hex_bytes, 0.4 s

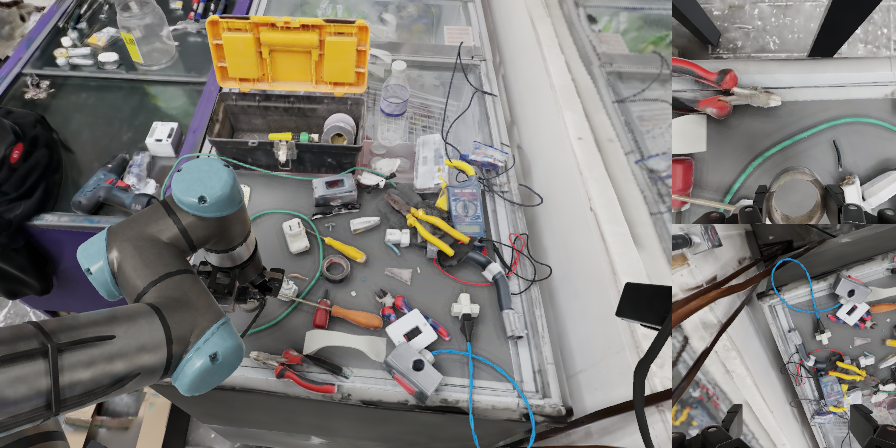R 292 341 126, 18 88 44, -92 -1 39, 88. L -150 699 318, 0 100 0, -99 0 11, 50. Camera 768, 0 83 56, 100 0 0

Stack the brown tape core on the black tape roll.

8008008008008008000006DF6987C7800800800E48
